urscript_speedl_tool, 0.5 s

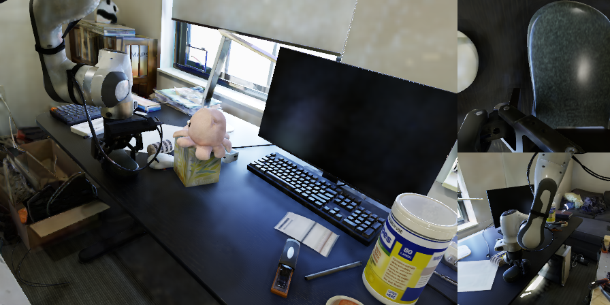R -279 489 823, 0 100 0, -76 0 -65, 88. Camera 498, 6 43 90, 99 -13 0

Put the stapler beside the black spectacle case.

speedl(in_tool([0.012, 0.012, -0.182, 0.00, 0.00, 0.00]), a=5)
rq_move(0)
